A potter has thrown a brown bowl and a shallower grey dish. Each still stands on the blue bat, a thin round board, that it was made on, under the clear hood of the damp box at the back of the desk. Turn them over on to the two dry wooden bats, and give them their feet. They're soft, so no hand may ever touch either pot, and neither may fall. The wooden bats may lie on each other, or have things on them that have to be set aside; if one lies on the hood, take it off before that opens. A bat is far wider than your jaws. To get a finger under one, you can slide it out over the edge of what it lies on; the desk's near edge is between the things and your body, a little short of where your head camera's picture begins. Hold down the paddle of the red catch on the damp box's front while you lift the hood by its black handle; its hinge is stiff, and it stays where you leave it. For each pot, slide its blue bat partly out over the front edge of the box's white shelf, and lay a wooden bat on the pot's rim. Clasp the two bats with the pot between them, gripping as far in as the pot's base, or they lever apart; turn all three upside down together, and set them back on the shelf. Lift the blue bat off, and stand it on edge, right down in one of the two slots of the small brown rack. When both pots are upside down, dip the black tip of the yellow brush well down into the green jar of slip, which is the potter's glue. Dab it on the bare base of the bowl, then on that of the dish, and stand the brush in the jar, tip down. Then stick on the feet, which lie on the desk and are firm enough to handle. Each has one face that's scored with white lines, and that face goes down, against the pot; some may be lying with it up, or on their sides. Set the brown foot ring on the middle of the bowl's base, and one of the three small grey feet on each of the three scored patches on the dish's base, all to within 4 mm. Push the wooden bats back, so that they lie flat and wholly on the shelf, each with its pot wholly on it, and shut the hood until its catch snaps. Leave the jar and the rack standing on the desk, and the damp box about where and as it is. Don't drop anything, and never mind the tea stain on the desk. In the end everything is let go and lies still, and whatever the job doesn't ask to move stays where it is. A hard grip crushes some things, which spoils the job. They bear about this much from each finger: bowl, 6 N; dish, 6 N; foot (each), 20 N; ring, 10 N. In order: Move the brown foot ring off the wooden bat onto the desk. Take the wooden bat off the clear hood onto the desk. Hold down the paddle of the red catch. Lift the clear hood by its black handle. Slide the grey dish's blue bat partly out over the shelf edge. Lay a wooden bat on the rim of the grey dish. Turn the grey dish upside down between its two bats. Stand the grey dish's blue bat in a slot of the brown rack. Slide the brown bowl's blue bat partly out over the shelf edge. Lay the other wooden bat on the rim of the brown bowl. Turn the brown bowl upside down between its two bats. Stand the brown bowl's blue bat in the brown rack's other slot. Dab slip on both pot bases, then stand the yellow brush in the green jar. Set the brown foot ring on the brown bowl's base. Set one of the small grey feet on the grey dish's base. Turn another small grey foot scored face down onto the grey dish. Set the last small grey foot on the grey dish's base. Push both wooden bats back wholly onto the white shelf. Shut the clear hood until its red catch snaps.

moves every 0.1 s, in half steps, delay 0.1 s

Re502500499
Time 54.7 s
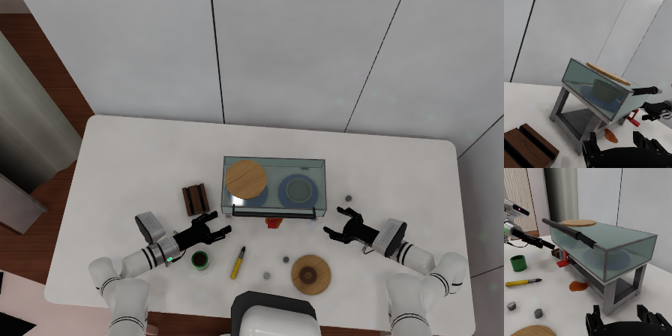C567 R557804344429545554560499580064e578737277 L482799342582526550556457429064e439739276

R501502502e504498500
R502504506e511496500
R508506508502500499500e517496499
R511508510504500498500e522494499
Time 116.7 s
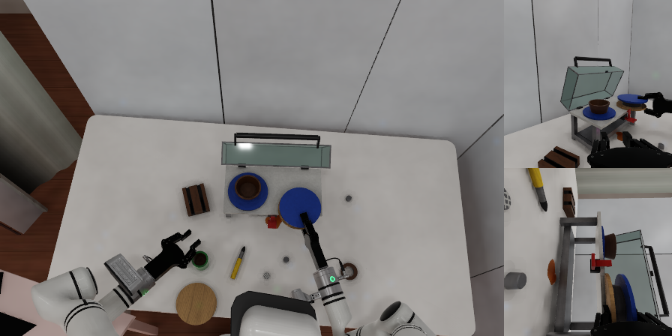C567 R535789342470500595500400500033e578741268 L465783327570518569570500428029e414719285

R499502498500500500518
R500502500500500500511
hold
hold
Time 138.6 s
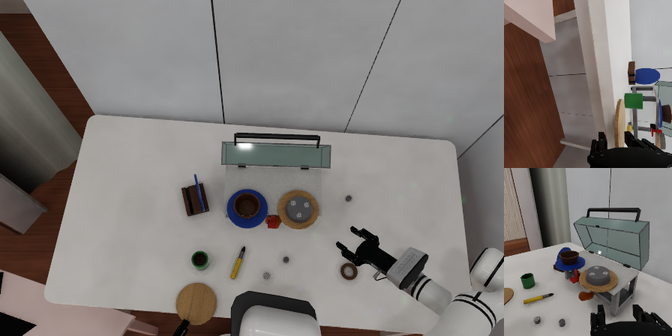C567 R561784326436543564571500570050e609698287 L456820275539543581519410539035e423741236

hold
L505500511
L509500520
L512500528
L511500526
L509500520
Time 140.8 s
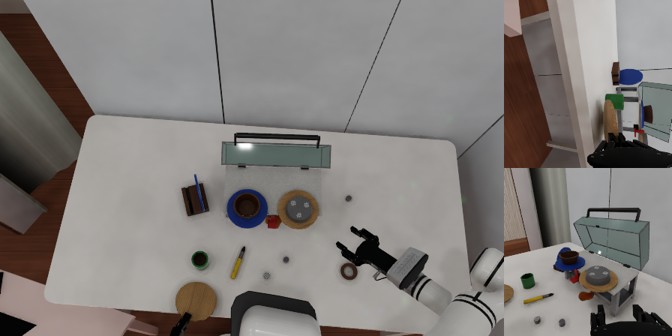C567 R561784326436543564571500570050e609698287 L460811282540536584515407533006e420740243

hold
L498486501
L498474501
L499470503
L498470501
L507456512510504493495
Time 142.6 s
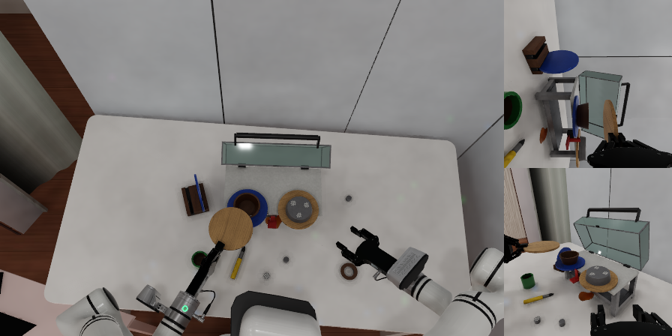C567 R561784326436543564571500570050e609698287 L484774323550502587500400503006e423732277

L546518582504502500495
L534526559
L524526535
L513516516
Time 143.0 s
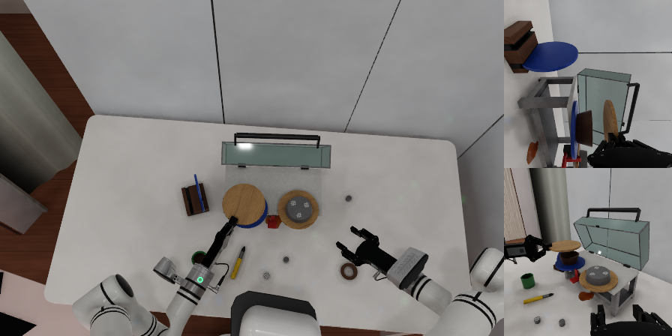C567 R561784326436543564571500570050e609698287 L492777338551500586500400500006e429731282

L506506504
hold
hold
hold
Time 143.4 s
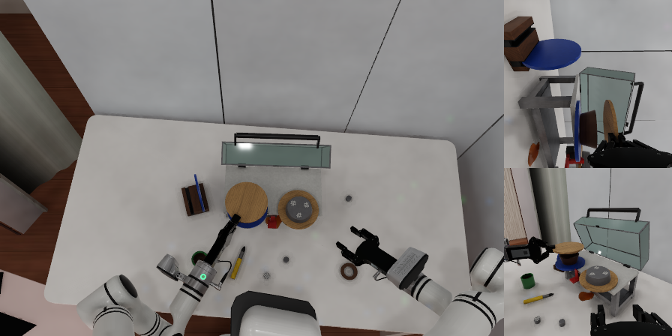C567 R561784326436543564571500570050e609698287 L493778339551500586500400500006e431732282

L502516499
L502528499
L503528497
L503520497
L501512497
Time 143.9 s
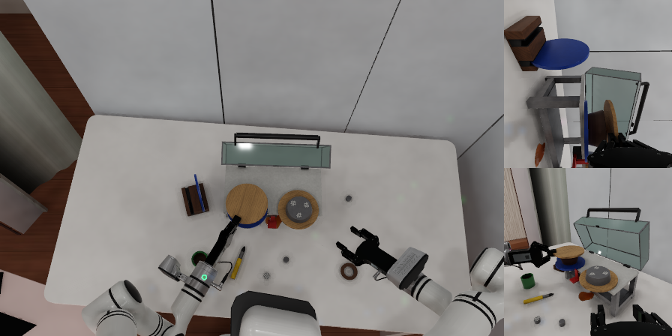C567 R561784326436543564571500570050e609698287 L493782340551500586500400500006e433734280

L501508497
L501506497
L501504497
L501502497501500502514
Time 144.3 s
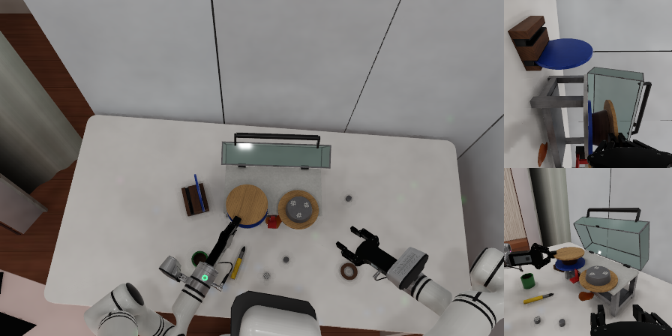C567 R561784326436543564571500570050e609698287 L493783340551500586500400500006e433735279

L501502497501500502513
L499502498500500500510
hold
hold
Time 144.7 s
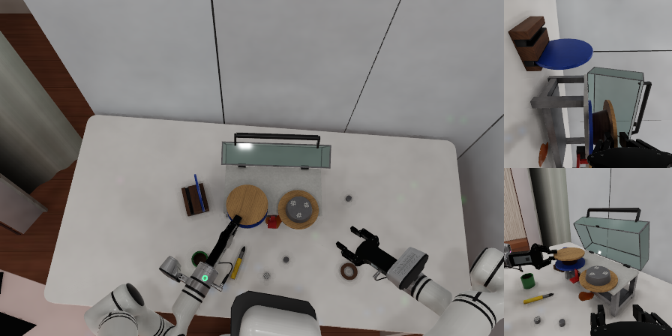C567 R561784326436543564571500570050e609698287 L493784339551500586501400500017e433736278

hold
L491500484
L483500470
L477502466
L475500467
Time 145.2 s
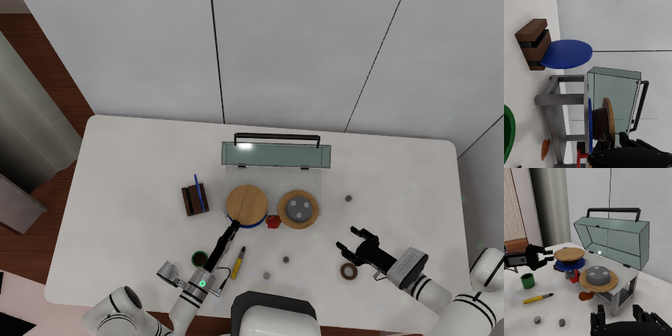C567 R561784326436543564571500570050e609698287 L492783336551500586500400500017e432736277

L479516476
L483532486
L498526501500498500540
L513516514499500498540
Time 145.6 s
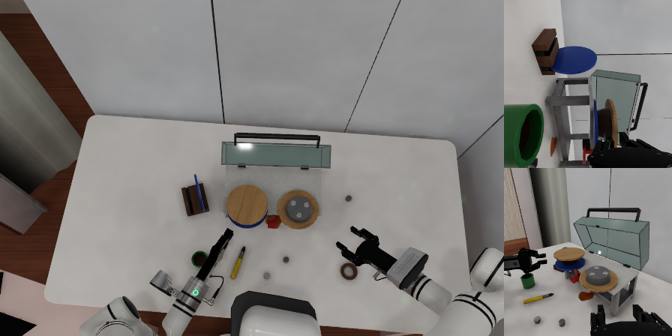C567 R561784326436543564571500570050e609698287 L488787331551500586501400499024e432738272

L510506513499500498532
L502502506500500500513
L499500503500500500505
hold
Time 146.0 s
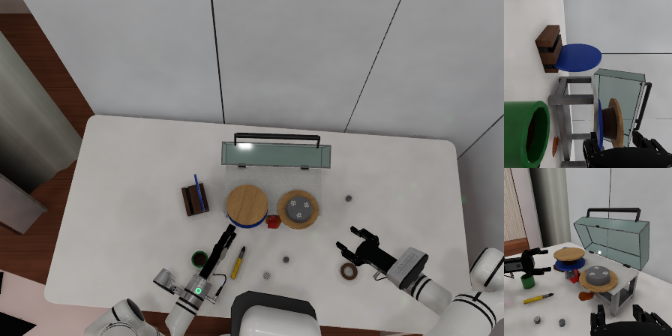C567 R561784326436543564571500570050e609698287 L489788333551500586500400500062e434739271

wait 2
L511500519
L522500536
L527498543
L529498542
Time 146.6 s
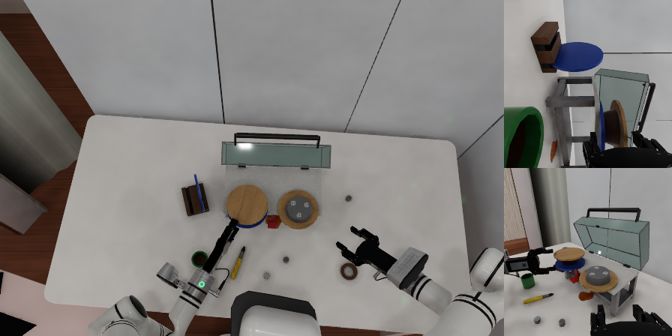C567 R561784326436543564571500570050e609698287 L492789338551500586500400500063e435739273

L522498530
L513498516
L507500510
L503500507
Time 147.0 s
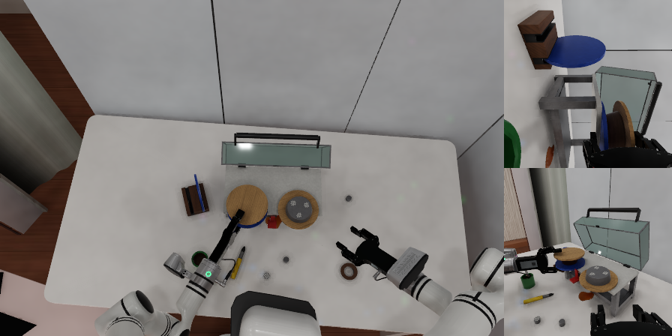C567 R561784326436543564571500570050e609698287 L495789343551500586500400500063e438739275

L503500503
hold
L501498502500500500495
L499498503500498500495
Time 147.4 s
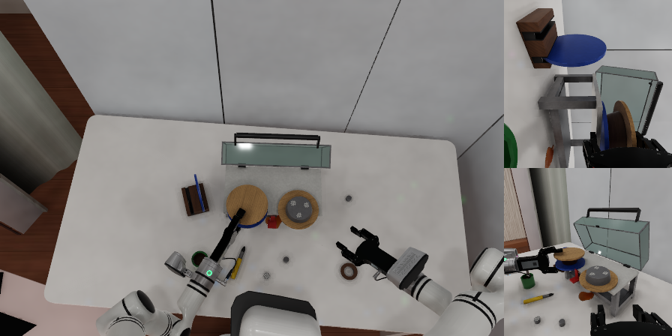C567 R561784326436543564571500570050e609698287 L496789343551500586500400500062e439739275

L498500501501498502495
L500500500500500500495e493502494
L500500500500500500495
L498504496501500502495
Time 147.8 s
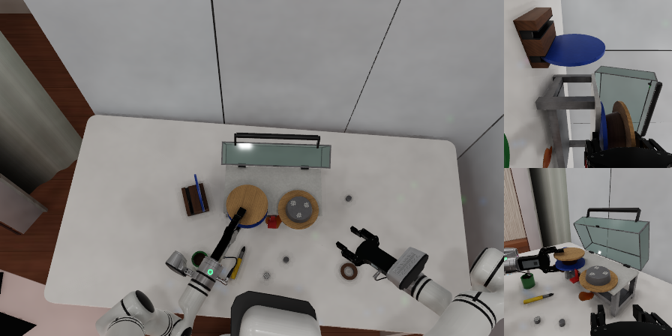C567 R561784326436543564571500570050e609698287 L496788344550499586499400500056e438739275

L498500501500500500495
L500500500500500500495
L500500500500500500495
L500500500500500500495
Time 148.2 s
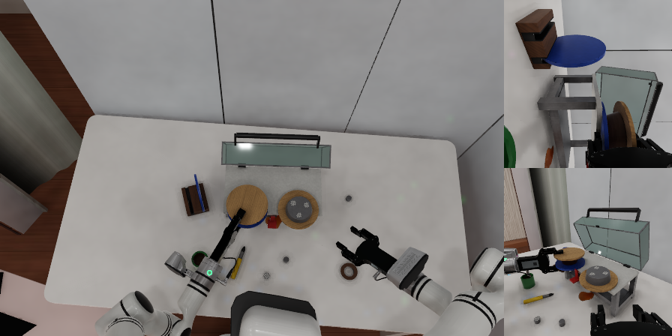C567 R561784326436543564571500570050e609698287 L496788344551500586500400500049e438739275

L500500500500500500495
L500500500500500500495
hold
hold
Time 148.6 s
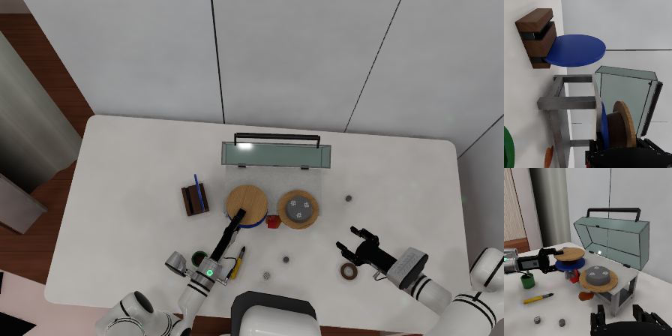C567 R561784326436543564571500570050e609698287 L496788344551500586500400500043e438739275

hold
L500492500
L500484500
L499472503503500503500
L498462505505500507500
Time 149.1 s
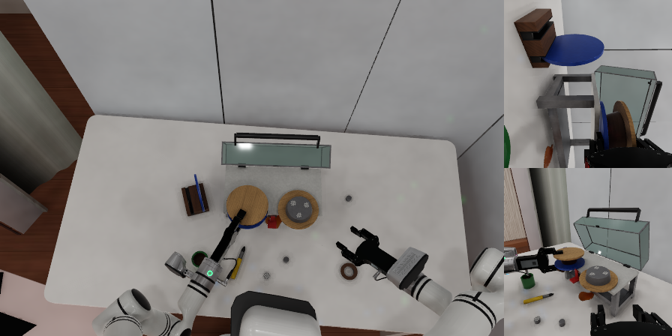C567 R561784326436543564571500570050e609698287 L496787343551501586501400500043e436737277

L498458505515500524500
L498456505526500541500
L498460505535500557500
L500466504543502569500
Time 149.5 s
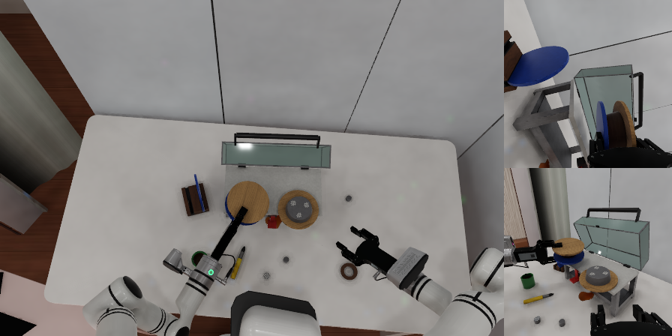C567 R561784326436543564571500570050e609698287 L496781343550501586520403490043e433733282

L500478504545502574500
L500488504548500577500
L503494503549500579500
L505494502550500581500
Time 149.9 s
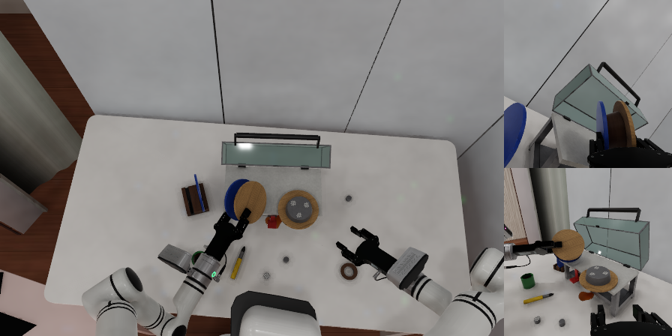C567 R561784326436543564571500570050e609698287 L495777344551501586573446458043e434730286

L505494502551500583500
L503494503551500583500
L505492502550500581500e534492518
L505492502551500583500e538492516
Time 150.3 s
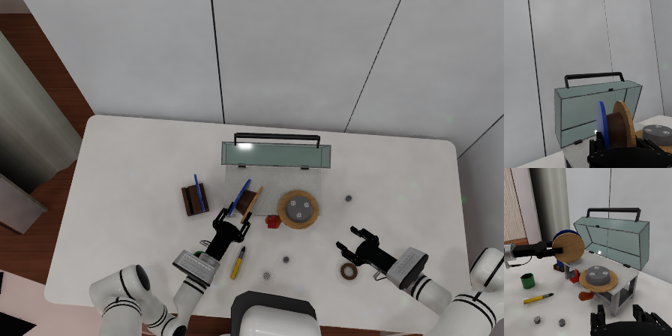C567 R561784326436543564571500570050e609698287 L495777344550501586586510450043e437730288

L507490501549502579500
L506494499547502578500
L505498502546500576500
L507504501543500571500
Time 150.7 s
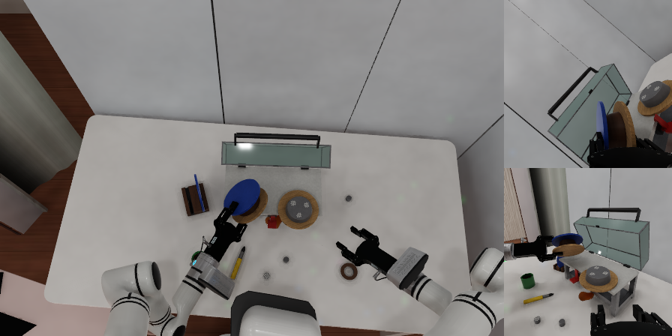C567 R561784326436543564571500570051e609698287 L495777344551501586550581470043e444729290

L506514499538500562500
L506520499534500553500
L504526500525500537500
L504530498515500524500
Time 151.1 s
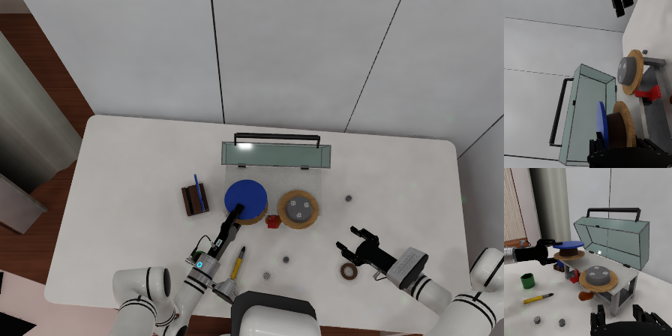C567 R562784326436543564571500570051e609698287 L495781344551500586508600495043e448731288

L503522497507500512500
L502514499e484514483
L502506499e483508490
hold
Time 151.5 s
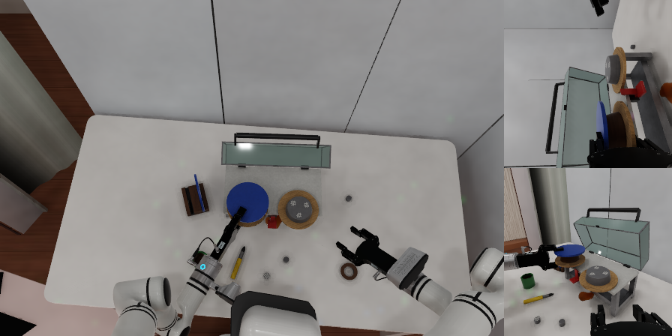C567 R562784326436543564571500570051e609698287 L496785344550500586500600500043e448734284

hold
L501496502
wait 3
L500504500
L500512500
L500518496
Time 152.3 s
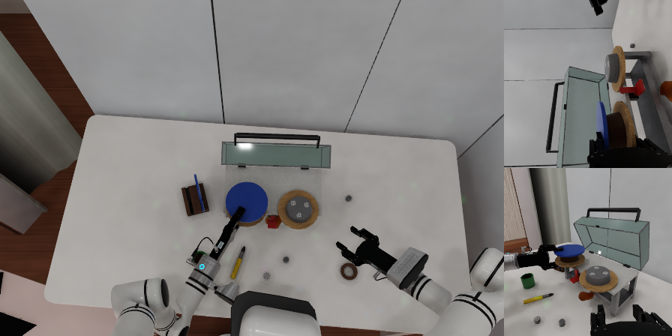C567 R562784326436543564571500570051e609698287 L495786344550499586500600501043e447735283

L502516495
L503512497
L503508497e487506490
L503506497e484504494
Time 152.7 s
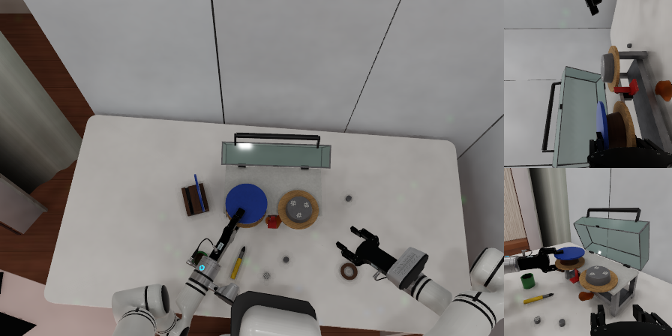C567 R562784326436543564571500570051e609698287 L495788344550499586500600501043e447737280

L498506496
L497502499498500501518
L498502501498500501518
L500502500500500500511
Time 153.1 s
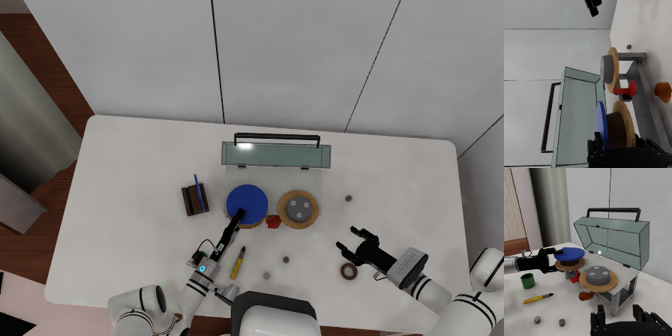C567 R562784326436543564571500570051e609698287 L495788343551500586500600500049e445737280

hold
L501504497
hold
hold
